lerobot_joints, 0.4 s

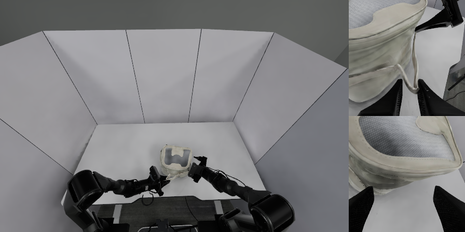R joints 21 78 -17 -20 -19 -31, 279 -169 111, 69 40 -60, 72 -42 55, 77. L joints -48 101 -25 25 -44 -16, 204 -12 84, 34 -81 -49, -88 -45 14, 19. Camera -89 -34 904, 70 -3 -71, -3 -100 1
{"right_j1.pos": 21.4, "right_j2.pos": 77.9, "right_j3.pos": -17.2, "right_j4.pos": -19.6, "right_j5.pos": -18.6, "right_j6.pos": -31.4, "right_grip.pos": 78, "left_j1.pos": -47.6, "left_j2.pos": 100.7, "left_j3.pos": -24.6, "left_j4.pos": 24.5, "left_j5.pos": -43.9, "left_j6.pos": -15.7, "left_grip.pos": 19}

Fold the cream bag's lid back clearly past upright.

{"right_j1.pos": 17.0, "right_j2.pos": 76.1, "right_j3.pos": -10.4, "right_j4.pos": -35.4, "right_j5.pos": -35.3, "right_j6.pos": -7.5, "right_grip.pos": 87, "left_j1.pos": -50.4, "left_j2.pos": 100.0, "left_j3.pos": -24.0, "left_j4.pos": 11.9, "left_j5.pos": -43.2, "left_j6.pos": -14.0, "left_grip.pos": 7}
